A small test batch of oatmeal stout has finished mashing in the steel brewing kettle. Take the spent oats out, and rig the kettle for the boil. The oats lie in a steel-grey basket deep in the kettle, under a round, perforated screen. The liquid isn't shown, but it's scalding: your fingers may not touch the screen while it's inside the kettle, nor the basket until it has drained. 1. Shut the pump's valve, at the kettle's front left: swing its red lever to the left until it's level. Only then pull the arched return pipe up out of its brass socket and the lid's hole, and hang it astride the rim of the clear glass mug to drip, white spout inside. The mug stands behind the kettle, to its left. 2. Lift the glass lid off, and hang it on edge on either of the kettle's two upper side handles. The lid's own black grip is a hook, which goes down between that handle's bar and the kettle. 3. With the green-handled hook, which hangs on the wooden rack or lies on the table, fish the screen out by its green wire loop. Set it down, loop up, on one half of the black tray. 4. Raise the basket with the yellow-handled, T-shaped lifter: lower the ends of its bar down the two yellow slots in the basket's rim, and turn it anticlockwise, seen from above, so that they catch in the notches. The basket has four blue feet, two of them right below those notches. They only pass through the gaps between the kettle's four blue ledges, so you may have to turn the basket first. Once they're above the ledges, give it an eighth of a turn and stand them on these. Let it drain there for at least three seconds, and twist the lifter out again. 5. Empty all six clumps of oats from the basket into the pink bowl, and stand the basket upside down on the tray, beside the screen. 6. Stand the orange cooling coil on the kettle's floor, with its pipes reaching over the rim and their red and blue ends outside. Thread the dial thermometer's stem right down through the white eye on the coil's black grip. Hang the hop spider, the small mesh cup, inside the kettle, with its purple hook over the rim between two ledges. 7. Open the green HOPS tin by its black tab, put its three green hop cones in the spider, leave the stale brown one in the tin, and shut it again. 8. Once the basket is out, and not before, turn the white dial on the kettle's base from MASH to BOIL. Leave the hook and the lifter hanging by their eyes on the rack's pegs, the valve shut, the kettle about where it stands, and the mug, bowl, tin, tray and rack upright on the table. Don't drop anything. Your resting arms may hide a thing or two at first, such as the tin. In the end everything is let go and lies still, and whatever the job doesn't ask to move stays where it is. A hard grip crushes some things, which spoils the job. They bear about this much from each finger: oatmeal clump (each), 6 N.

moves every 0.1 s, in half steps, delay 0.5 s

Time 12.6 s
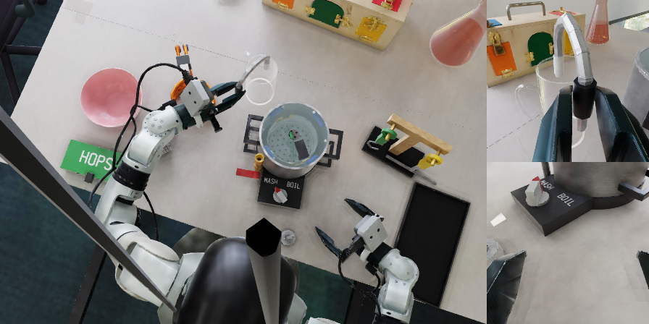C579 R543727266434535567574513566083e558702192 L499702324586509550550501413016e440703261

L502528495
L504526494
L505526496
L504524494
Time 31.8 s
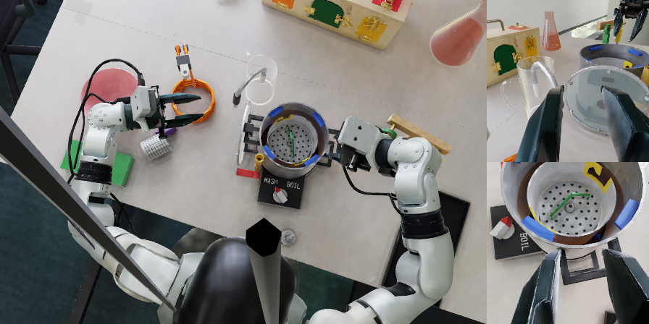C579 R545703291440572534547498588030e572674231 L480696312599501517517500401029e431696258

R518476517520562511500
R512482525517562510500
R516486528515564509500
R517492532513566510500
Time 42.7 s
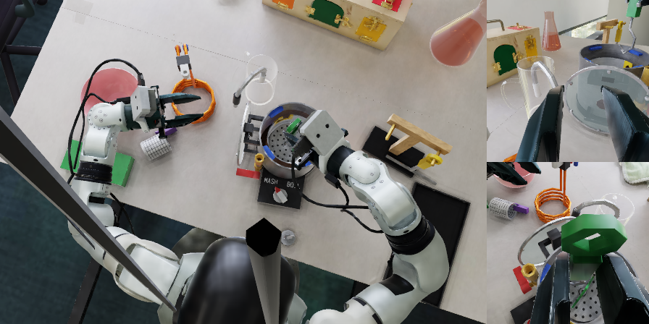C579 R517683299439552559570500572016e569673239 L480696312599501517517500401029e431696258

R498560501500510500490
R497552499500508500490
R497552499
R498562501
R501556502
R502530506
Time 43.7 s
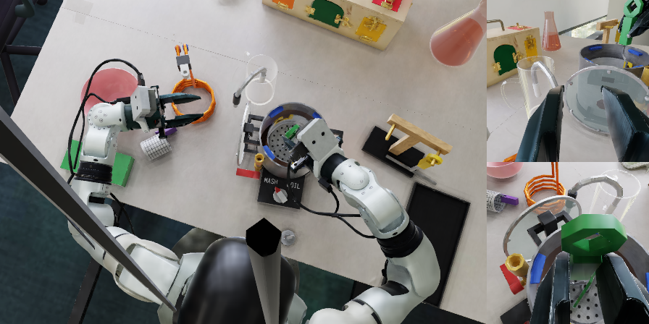C579 R518695300442552563574501567016e569680236 L480696312599501517517500401029e431696258

R504478500
R504468498
R501444497
R500428494
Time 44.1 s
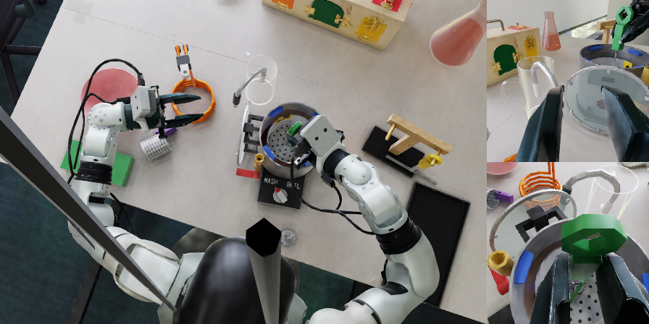C579 R520697303441551563573501568016e569681236 L480696312599501517517500401029e431696258

R500412494
R501410493
R501418493
R501432493
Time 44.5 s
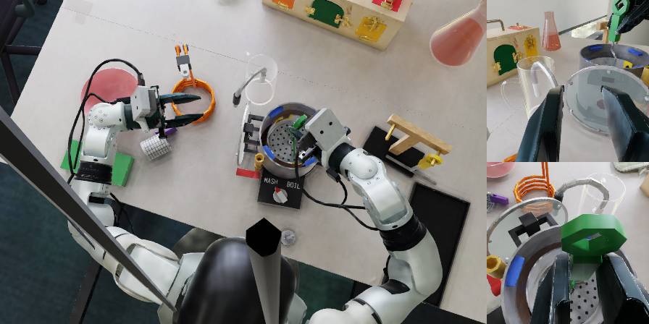C579 R521691304442551563573499568016e569676238 L480696312599501517517500401029e431696258

R501464493
R502488495
R500502496
hold
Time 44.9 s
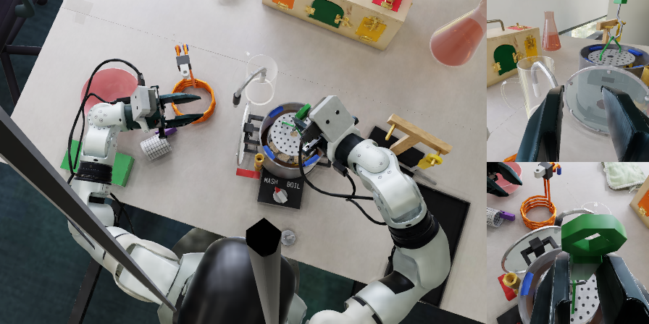C579 R521674304442551564573498568016e568668241 L480696312599501517517500401029e431696258

hold
hold
hold
hold
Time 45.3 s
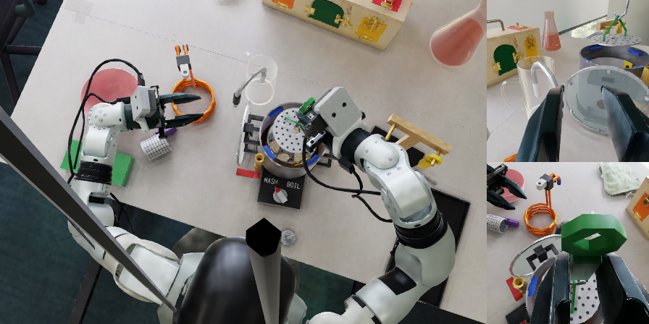C579 R521670304442552563574499568016e567663242 L480696312599501517517500401029e431696258

hold
hold
R513500495500502500490
R525502488500506500490
R546504475500512500490
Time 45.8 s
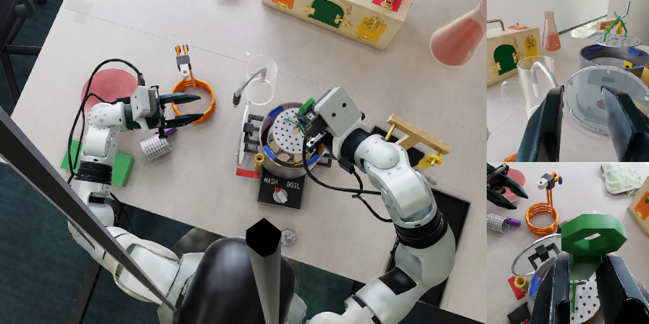C579 R521670303442552563573500568016e567663242 L480696312599501517517500401029e431696258

R555508465498516501490
R574506454498524501490
R582504447498528501490
R591506443500532500490e534498399
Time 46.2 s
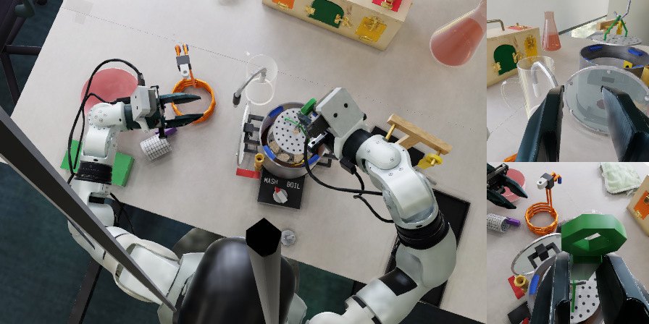C579 R522670303443552563574500567016e568663241 L480696312599501517517500401029e431696258

R593510442503534501490e525494388
R591522448504538500490
R583530455504536500490
R582532462506538498490
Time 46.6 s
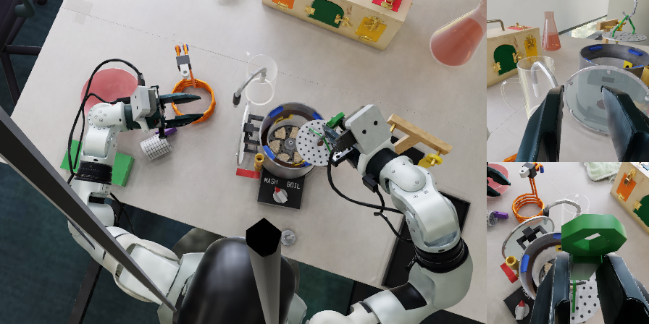C579 R535671297451552570582501557016e573665232 L480696312599501517517500401029e431696258

R582528469507540497490
R578522474509538496490
R580514478511540495490
R586518478508542494490
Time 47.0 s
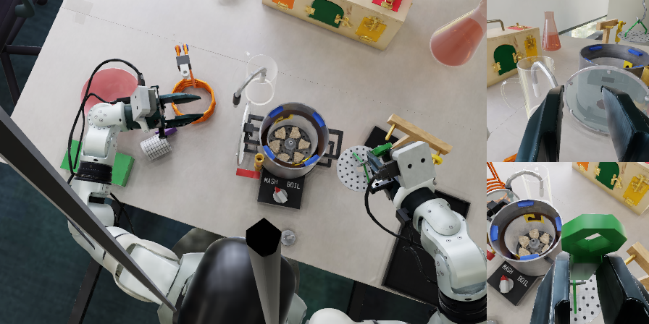C579 R554676287470555578594502535016e577665213 L480696312599501517517500401029e431696258

R590530472504544494490
R593534468502544495490
R595536468500544496490
R594534466500544494490
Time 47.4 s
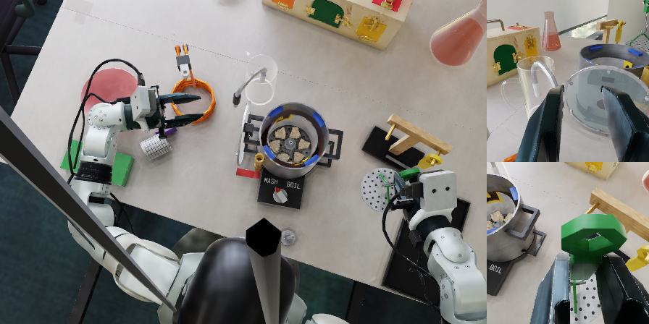C579 R568685280488555582599504511016e576668200 L480696312599501517517500401029e431696258

R595534463500544496490
R583528464500540496490
R574524465500536496490
R553518472500526496490
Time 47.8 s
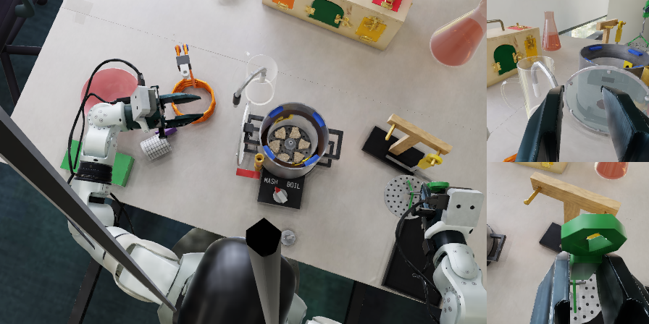C579 R583690276510553584599503487016e574676196 L480696312599501517517500401029e431696258

R540516477498518496490
R522508485498510496490
R513506488497506497490
R506506493
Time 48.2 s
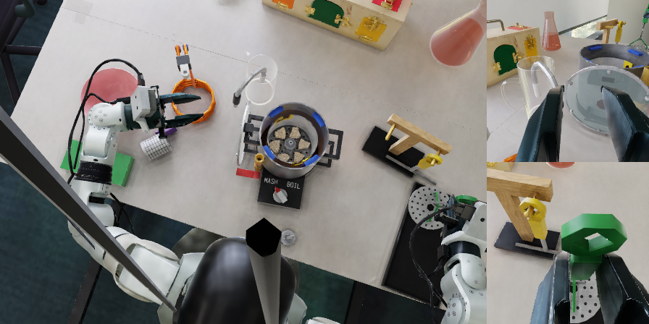C579 R598695271530552580593503463016e572681194 L480696312599501517517500401029e431696258

R504506494
R504506494
R502506495
R502504495
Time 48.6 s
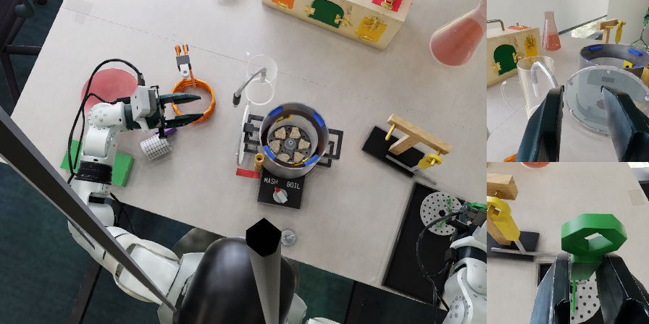C579 R604697268538551577589502455016e571683193 L480696312599501517517500401029e431696258

hold
hold
hold
hold
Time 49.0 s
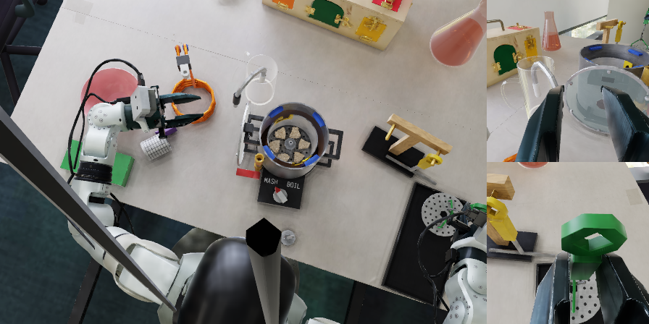C579 R604697268539551577589502454016e571683193 L480696312599501517517500401029e431696258

hold
hold
R501520502
R501540502
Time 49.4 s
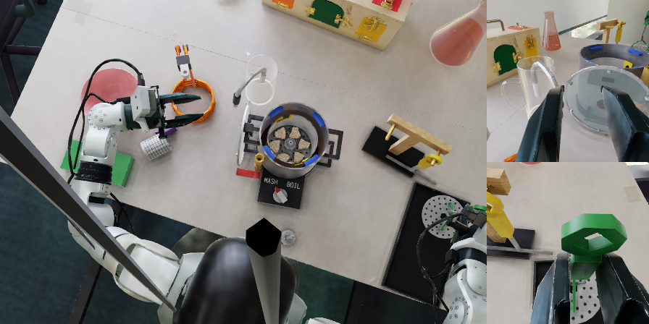C579 R605698267539552576589501454016e571683192 L480696312599501517517500401029e431696258

R499550503
R499550503
R499542503
R499542503
R500542500
R498544501
R485534506
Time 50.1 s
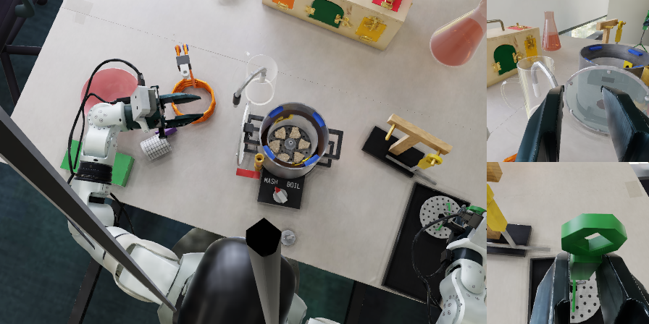C579 R605703267540552576588500453016e570685192 L480696312599501517517500401029e431696258

R472522511
R465510514
R465504514
R471490510
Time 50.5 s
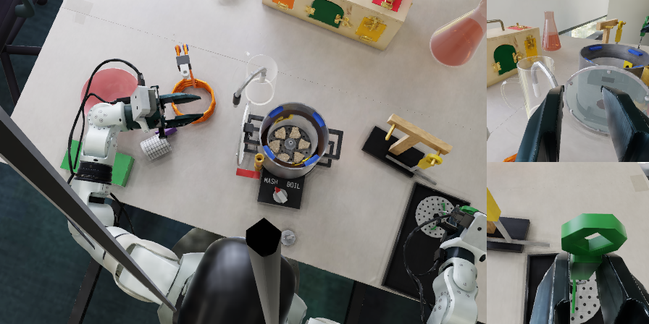C579 R605709268540551576589500453016e568688191 L480696312599501517517500401029e431696258

R481472506
R486448503
R490430502
R489452500
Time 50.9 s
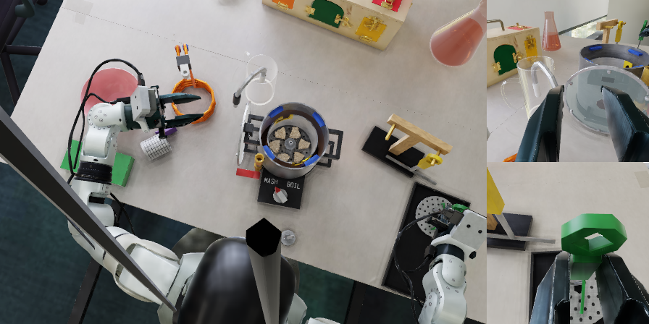C579 R602711269541551576588499453016e568690192 L480696312599501517517500401029e431696258

R491482499
R493502499
R494502500
R496502500
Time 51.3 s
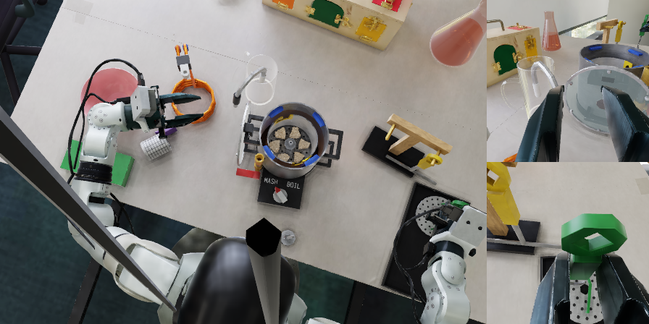C579 R600705270541551576588499453016e569689193 L480696312599501517517500401029e431696258

R494504502
R496502502
R496502502
R497504499
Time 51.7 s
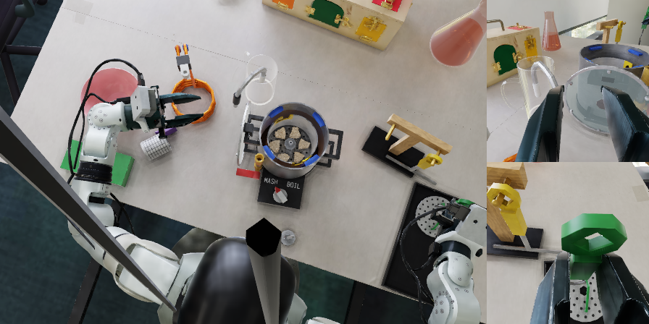C579 R600700270541551576588500453016e570687194 L480696312599501517517500401029e431696258

hold
hold
R487512512
R474522521502502499490
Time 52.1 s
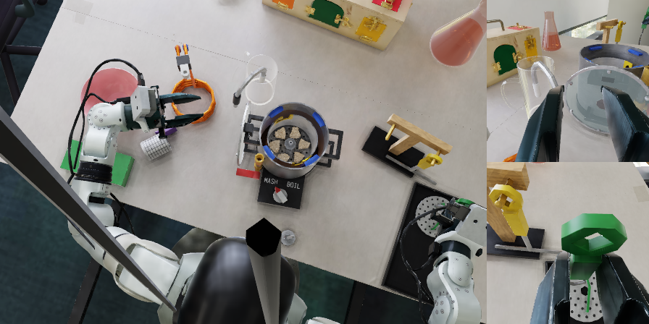C579 R599700270540551576588500453016e570687194 L480696312599501517517500401029e431696258

R443536545504504498490
R419544561506506498490
R394540578504506498490
R383536583499508498490
R386522581496508500490
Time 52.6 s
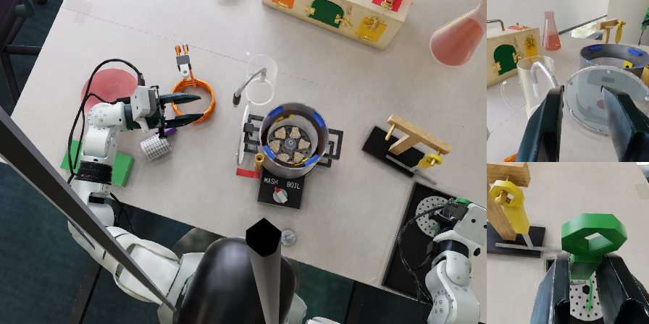C579 R598702271540552576588500453016e570688196 L480696312599501517517500401029e431696258

R394518578492508501490
R429512559490506502490
R451510544490506502490
R480506521493504499490
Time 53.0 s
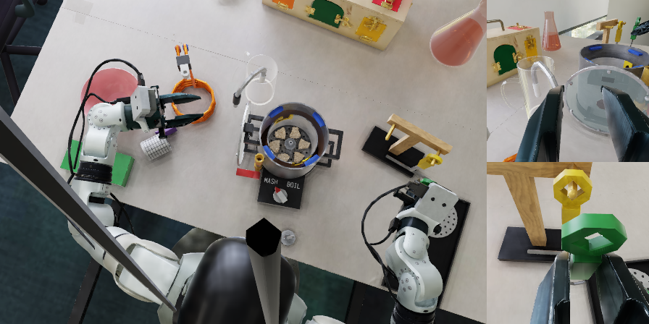C579 R585707282544548576586502449016e566697206 L480696312599501517517500401029e431696258

R486504512
R493500503
R493496505
R493496505
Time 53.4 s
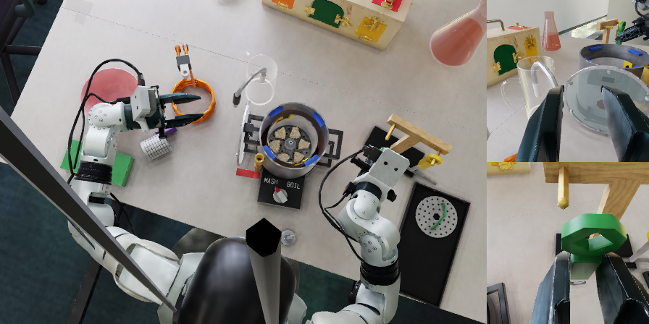C579 R569709296547551572583502444016e560703224 L480696312599501517517500401029e431696258

R493496505
R495496504
R497496503
R496498502
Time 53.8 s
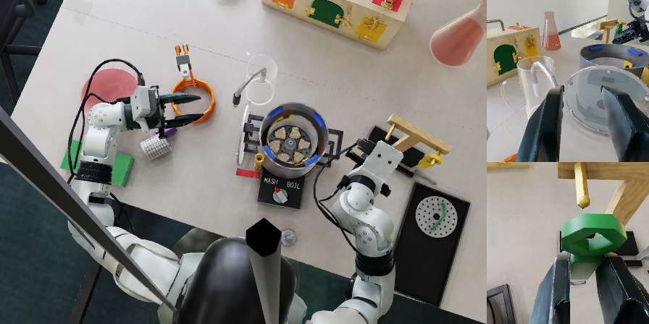C579 R568710297548552571583501444016e559703226 L480696312599501517517500401029e431696258

hold
hold
hold
hold
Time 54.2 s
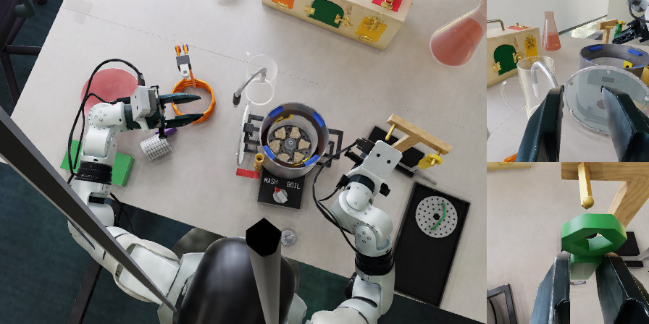C579 R567709297547552571583501444016e559703227 L480696312599501517517500401029e431696258

R507498508
R514498518
R517500521
R520502518
R517502515
R515500515
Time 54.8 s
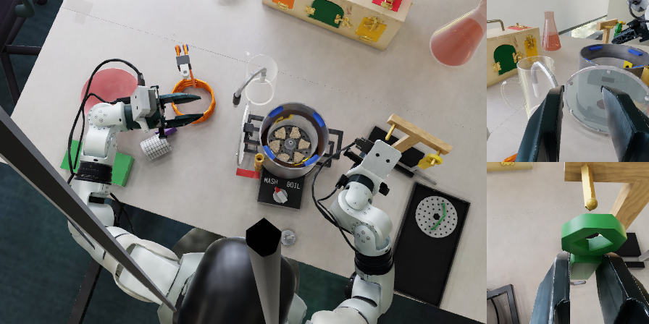C579 R567709297547552571583501445016e559703227 L480696312599501517517500401029e431696258

R511502511
R513500510
R513500512
R513498510
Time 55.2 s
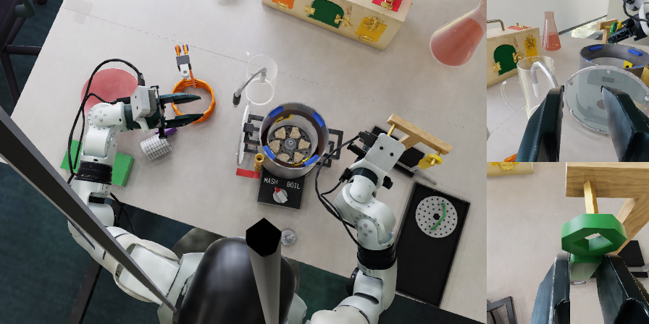C579 R569709301547552572583501445016e559702229 L480696312599501517517500401029e431696258

R509506505
R507510501
R506508500
R506506498
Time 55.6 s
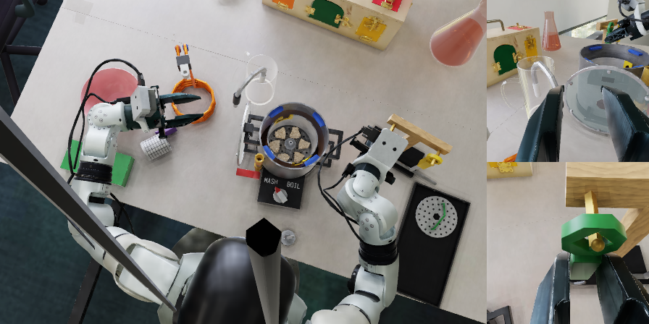C579 R570709303547552572583501445016e560701230 L480696312599501517517500401029e431696258

R506504498498502501514
R506504498498502501514
R506504498498502501512
R504502498
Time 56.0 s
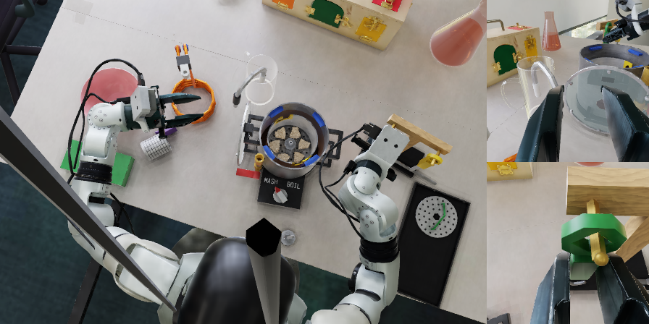C579 R570710304547552572583501445016e560700231 L480696312599501517517500401029e431696258

hold
hold
hold
hold
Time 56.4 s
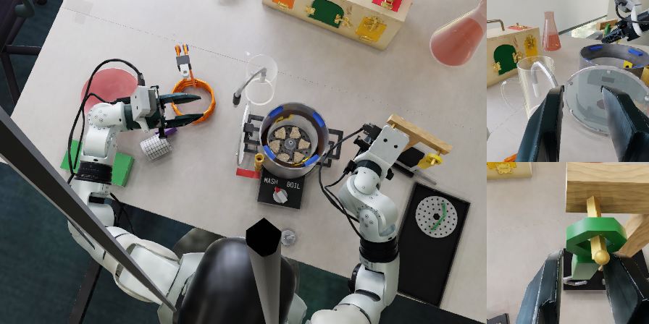C579 R571710304547552572583501445027e560700230 L480696312599501517517500401029e431696258

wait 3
R492490486
R482482471
R480480461501498497500
R483486457
R505506448508502493500
R525520440510506487500
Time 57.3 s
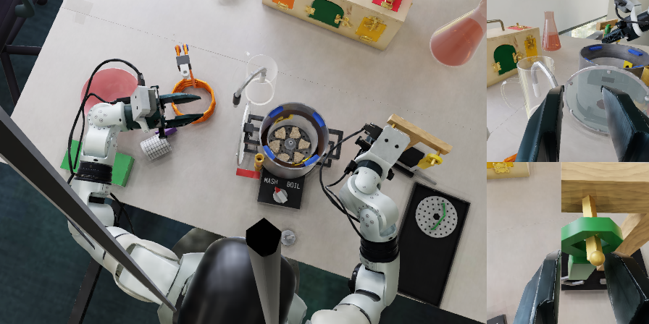C579 R571710303548552571583501444028e560700230 L480696312599501517517500401029e431696258

R541528457522508480500
R542524481532506478500
R549518478538502476500
R555512467539500473500
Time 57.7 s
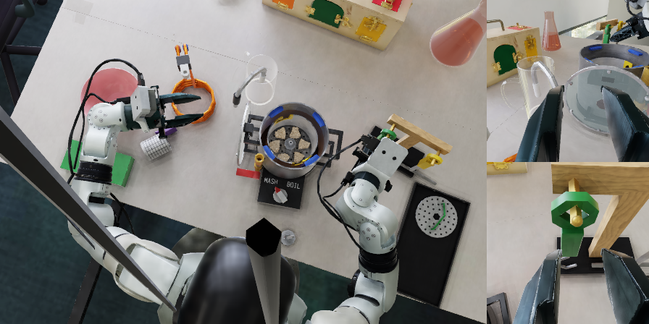C579 R569709296548552570582500443028e560702226 L480696312599501517517500401029e431696258

R554492469542492472500
R545476484545484473500
R532466500538482476500
R525468507529484482500
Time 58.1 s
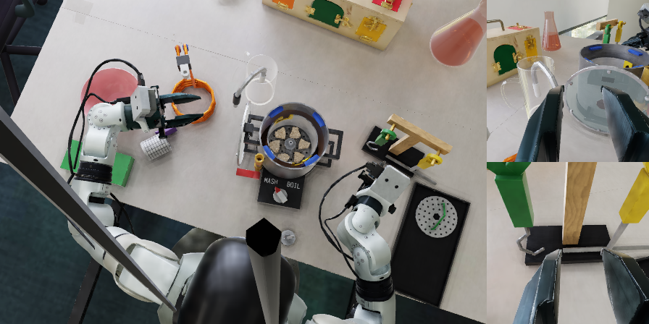C579 R576715288555541573580499440028e559706211 L480696312599501517517500401029e431696258

R511480506515490489500
R504490500507496495500
R499496498
hold
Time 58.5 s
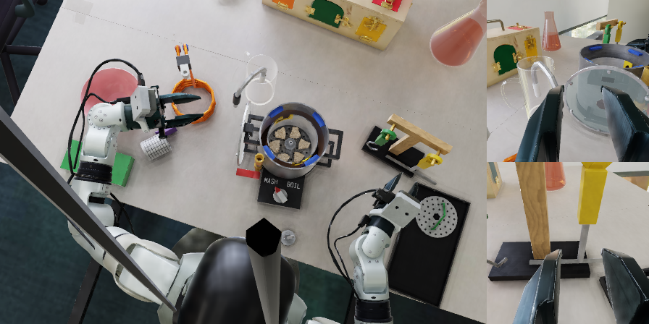C579 R585715284556516581582502443028e558705199 L480696312599501517517500401029e431696258

hold
hold
hold
hold
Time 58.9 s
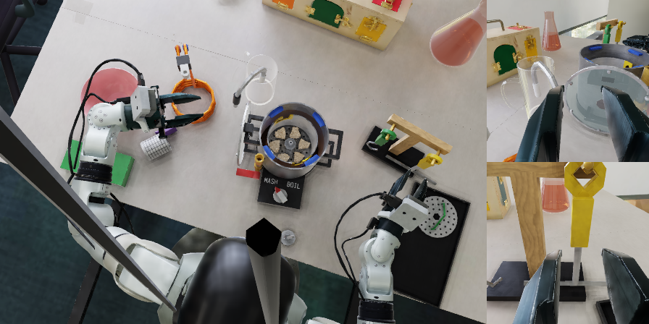C579 R587712285552505585585503447028e557705198 L480696312599501517517500401029e431696258

hold
hold
hold
R508498514
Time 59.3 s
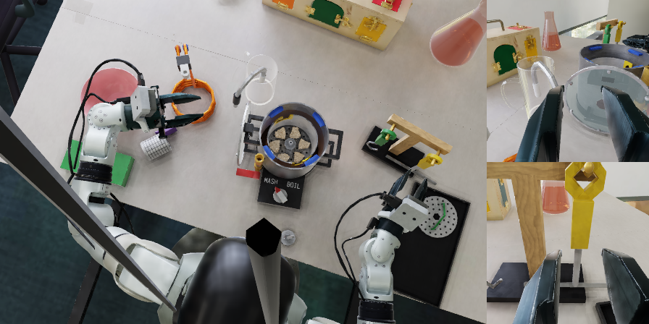C579 R587712285552504585585503448028e557705198 L480696312599501517517500401029e431696258

R512498525
R519502531501500502500
R514510518
R511510515
R509504516
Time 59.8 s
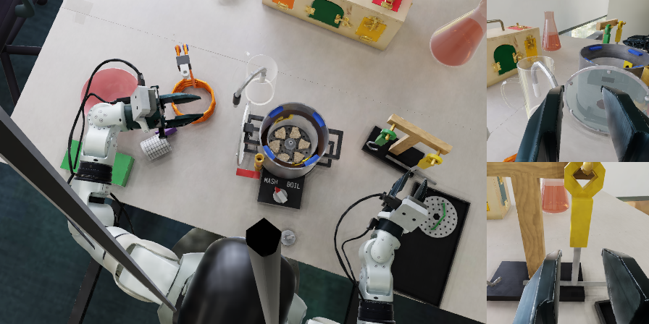C579 R587712285552504585585503448028e558705198 L480696312599501517517500401029e431696258

R509502518
R509504516
R506504515
R504504509
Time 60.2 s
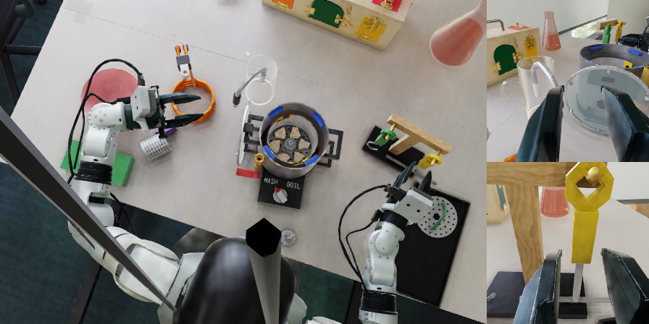C579 R590712289552504585585502448028e558705202 L480696312599501517517500401029e431696258

R500504506
R500504504499498503472
R498502505501498502472
R497500503501500502484
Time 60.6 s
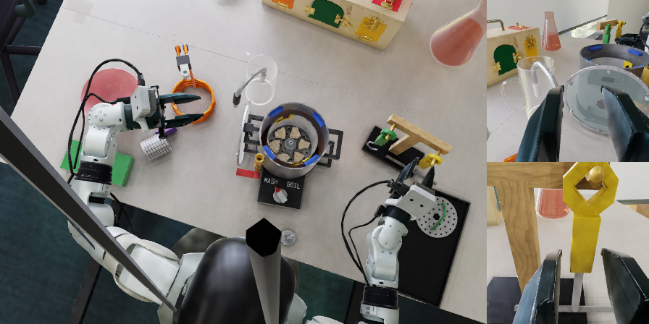C579 R592712292552503585585502448028e559706205 L480696312599501517517500401029e431696258

R499500503501500502485
R497500503501500502485
hold
R499496503
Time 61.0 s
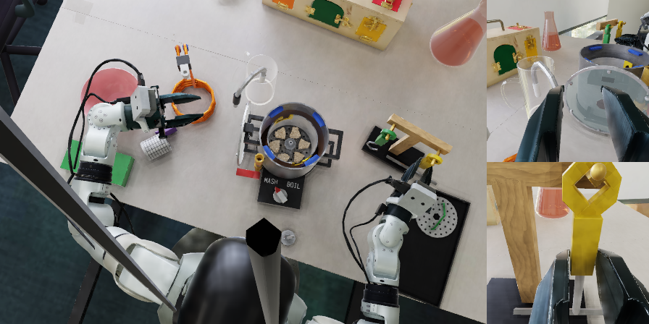C579 R592712292552504585585502448016e559706205 L480696312599501517517500401029e431696258

R498490501
R498492501
R500492500
R502494499
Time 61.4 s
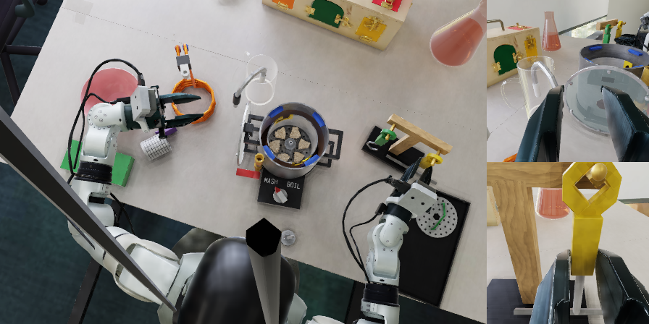C579 R592712292552504585585503448016e559706206 L480696312599501517517500401029e431696258

R502494499
R502494499
R502494499
R502494499
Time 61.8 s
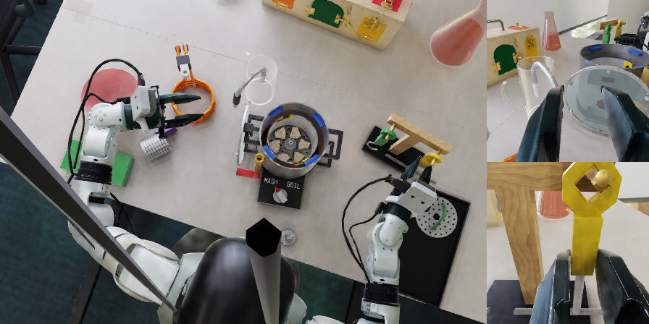C579 R591712292552504585585503448016e559705206 L480696312599501517517500401029e431696258

R502496499
hold
hold
hold
R502498499
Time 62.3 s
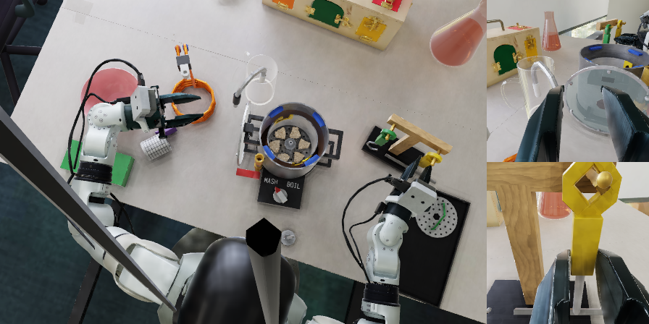C579 R591711292552504585585503448016e559705206 L480696312599501517517500401029e431696258

R503496497
R503496497
hold
R497504493
R493504488
R489502485
R489498483
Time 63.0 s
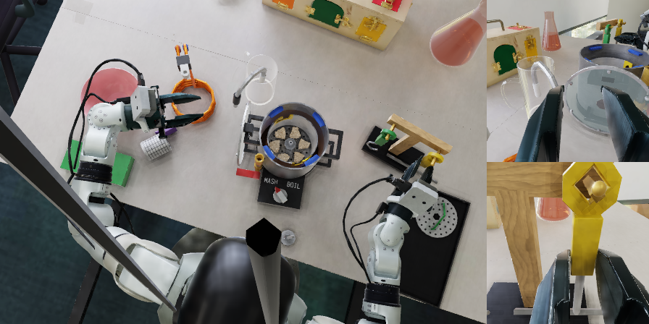C579 R592710292552503585585503448016e559705205 L480696312599501517517500401029e431696258

R489500483
R491500484
R493498488
R493498488
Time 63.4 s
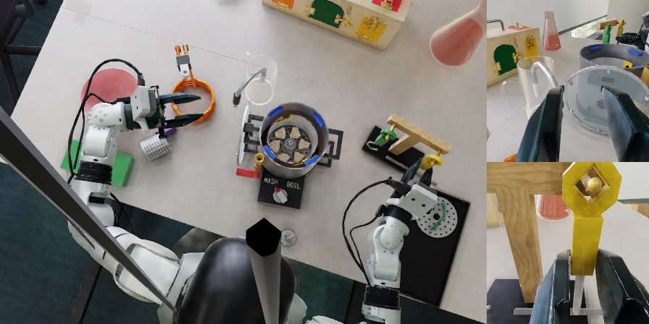C579 R591711291552504586585503448016e559705204 L480696312599501517517500401029e431696258

R493498488
R492498486
R494498490
R496498495
